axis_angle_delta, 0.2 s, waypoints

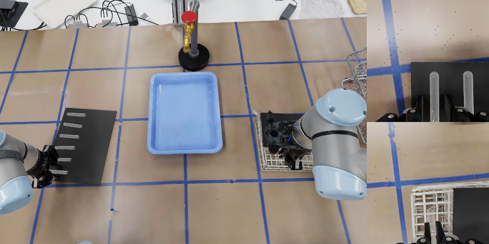R 371 -300 108, 0 -1 -100, 100 -6 0, 10. L 358 436 18, 0 -1 -100, 100 -9 0, 31. Camera 176 -17 806, 41 2 -91, -2 -100 -3

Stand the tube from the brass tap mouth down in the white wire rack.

right position: 0.0 0.0 -1.8; rotation: 0.00 0.20 0.98 0.2; gripper: 0.0
left position: 0.0 0.0 0.0; gripper: 3.0
